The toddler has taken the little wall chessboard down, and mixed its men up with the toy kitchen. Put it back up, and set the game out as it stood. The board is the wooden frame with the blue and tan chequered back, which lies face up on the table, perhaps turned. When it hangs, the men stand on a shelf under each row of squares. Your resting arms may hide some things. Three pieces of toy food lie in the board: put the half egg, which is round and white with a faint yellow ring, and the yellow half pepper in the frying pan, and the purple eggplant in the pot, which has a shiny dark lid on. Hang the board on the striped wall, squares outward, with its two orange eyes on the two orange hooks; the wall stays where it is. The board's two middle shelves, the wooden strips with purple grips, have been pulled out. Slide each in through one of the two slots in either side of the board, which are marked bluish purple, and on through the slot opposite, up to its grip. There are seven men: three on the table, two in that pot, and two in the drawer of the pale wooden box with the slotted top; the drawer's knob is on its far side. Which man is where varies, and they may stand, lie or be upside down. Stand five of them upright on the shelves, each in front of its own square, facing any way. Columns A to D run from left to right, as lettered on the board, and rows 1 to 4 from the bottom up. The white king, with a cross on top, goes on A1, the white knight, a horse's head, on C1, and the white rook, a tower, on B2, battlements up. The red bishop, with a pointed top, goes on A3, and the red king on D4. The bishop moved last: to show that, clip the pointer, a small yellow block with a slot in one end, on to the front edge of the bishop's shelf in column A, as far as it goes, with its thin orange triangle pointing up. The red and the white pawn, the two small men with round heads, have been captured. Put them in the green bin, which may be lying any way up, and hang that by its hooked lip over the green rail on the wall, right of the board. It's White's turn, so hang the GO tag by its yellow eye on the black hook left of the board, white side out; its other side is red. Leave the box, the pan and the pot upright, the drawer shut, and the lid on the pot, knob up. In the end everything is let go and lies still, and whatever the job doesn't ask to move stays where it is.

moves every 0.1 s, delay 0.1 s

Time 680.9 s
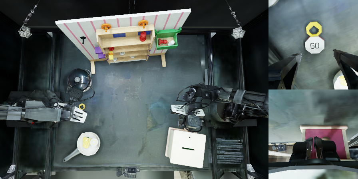C584 R562703226487565425599501484000 L434709242502600500594498467058

L494517496
L494517496499500503500
L494513496
L494512496
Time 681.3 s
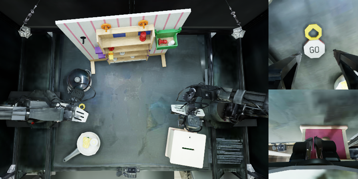C584 R562703226487565425599501484000 L434713242503600500594498467058

L493512496
L493512496499500503500
L493512496499500503500
L492513497499500503500
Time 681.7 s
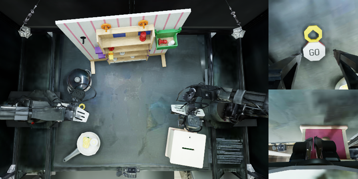C584 R562703226487565425599501484000 L434715242503600500594498467058

L493511497
L493508497
L493506496
L493505496499500503500
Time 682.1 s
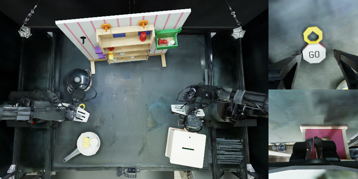C584 R562703226487565425599501484000 L434716242503600500594497466058

L493505497499500503500
L493505497499500503500
L493505497499500503500
L493505497499500503500
L493505497499500503500
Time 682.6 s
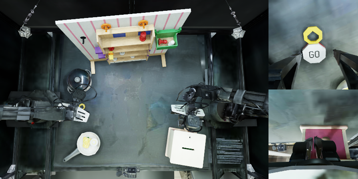C584 R562703226487565425599501484000 L434716241503600500594497466058

L492505497499499503500
L493505497
L493505497499499503500
L493505497499499503500
L494505497
L491507497
L489508496500499503500
L489508496500499503500
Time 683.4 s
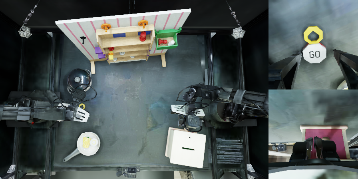C584 R562703226487565425599501484000 L434717241503600500594498466058

L491507496
L491506496
L492505497
L492505497499500503500
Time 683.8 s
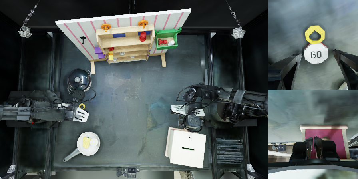C584 R562703226487565425599501484000 L433717241502600500594498466058

L492505497
L492505497
L492505497499500503500
L493505497
L493505497
L493505497
L493504497
L493504497
L493505497
L493505497499499503460
L493504497499499503460
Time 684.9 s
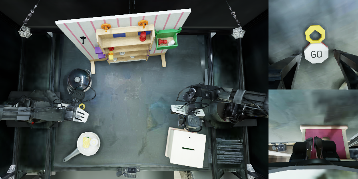C584 R562703226487565425599501484000 L433717241502600500594498466045

L493504497499499503460
L493504497500500503460
L494504497500500502460
L494504497500500502460
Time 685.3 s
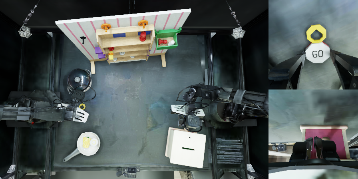C584 R562703226487565425599501484000 L433717241502600500594498466043

L494505497
L494505497
L493505497499499503490
L493504497499499503490
L493504497499499503490
L493504497499499503490
L493504498
L494504498
L493505498
L493505497
L493504498
L493505498
L494504498
L493491498
L493477498
L498466500502498501490
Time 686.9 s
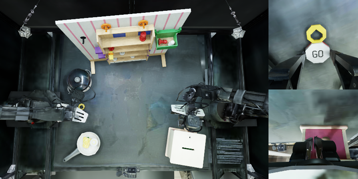C584 R562703226487565425599501484000 L432714241501600500594499466043

L501461502505498500490
L506466507511497500490
L510471511517497499490
L512475515520497498490
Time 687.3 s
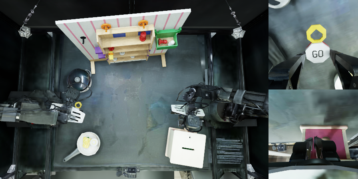C584 R562703226487565425599501484000 L434702245502599513595502470043

L513475518521497498490
L513475520521496498490
L513476521521496498490
L513477522521496499490
